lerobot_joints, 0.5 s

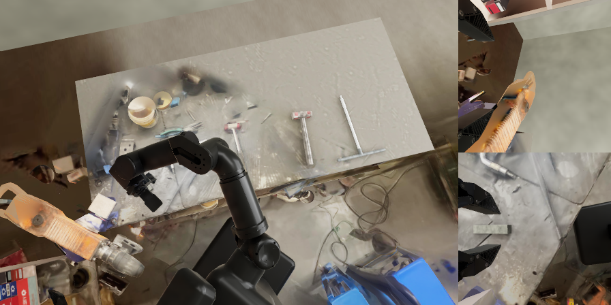R joints 61 -150 -46 -90 -1 -29 54, 469 -144 61, 6 0 -100, 16 99 1, 53. L joints -3 8 30 -148 -9 67 -53, 479 345 218, 94 -23 -26, -25 -97 -4, 103. Camera 111 -228 1279, 14 -19 -97, -80 -60 0
{"right_j1.pos": 61.4, "right_j2.pos": -149.8, "right_j3.pos": -46.1, "right_j4.pos": -89.8, "right_j5.pos": -0.7, "right_j6.pos": -28.7, "right_j7.pos": 53.7, "right_grip.pos": 51, "left_j1.pos": -2.8, "left_j2.pos": 7.9, "left_j3.pos": 30.4, "left_j4.pos": -147.6, "left_j5.pos": -9.2, "left_j6.pos": 67.3, "left_j7.pos": -52.9, "left_grip.pos": 100}

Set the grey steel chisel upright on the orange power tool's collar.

{"right_j1.pos": 66.6, "right_j2.pos": -151.8, "right_j3.pos": -45.4, "right_j4.pos": -87.2, "right_j5.pos": 2.3, "right_j6.pos": -27.0, "right_j7.pos": 50.6, "right_grip.pos": 34, "left_j1.pos": -2.8, "left_j2.pos": 7.9, "left_j3.pos": 30.4, "left_j4.pos": -147.6, "left_j5.pos": -9.2, "left_j6.pos": 67.3, "left_j7.pos": -52.9, "left_grip.pos": 100}
